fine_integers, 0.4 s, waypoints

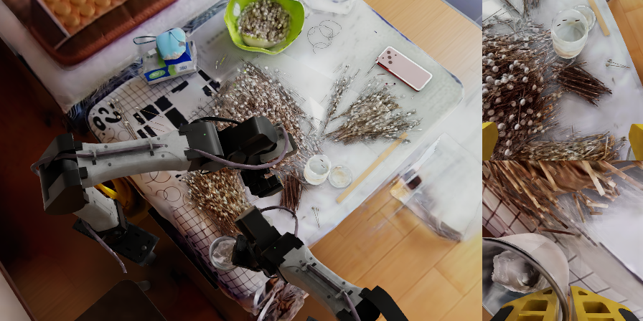R 88 -3 42, -11 38 -92, 25 -88 -40, 6. L 280 26 188, 41 -39 -82, -68 -74 2, 92. Camera -59 -77 1088, 33 17 -93, 45 -89 0
8772,-291,4219,-27112,-3763,765,616,28039,2578,18768,26116,-10099,8006,9228

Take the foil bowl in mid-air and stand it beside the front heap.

8404,-1292,3417,-27447,-3539,803,464,32644,-4283,13529,27687,-8800,7024,9352
